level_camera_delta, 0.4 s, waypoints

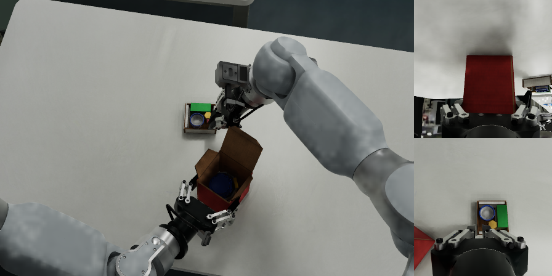R 8 1161 511, -41 91 2, 4 -1 100, 12. L 34 1130 370, 54 41 74, -81 1 59, 79. Camera 1204, 0 92 38, 100 0 0

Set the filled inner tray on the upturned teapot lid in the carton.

R495515500500500500499 L500500500500500500493
